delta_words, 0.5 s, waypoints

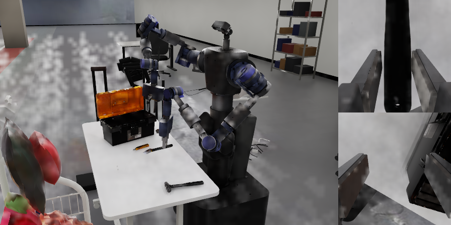R -120 670 1888, -10 99 -3, -84 -7 54, 49. L -25 768 1552, -6 100 -2, 25 4 97, 25. Camera 901, 0 34 94, 100 0 0

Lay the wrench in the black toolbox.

R right 81 up 13 near 105 tipnear 6 ccw 17 tipright 1 close 1 L left 5 up 28 away 53 tipaway 8 cw 38 close 25
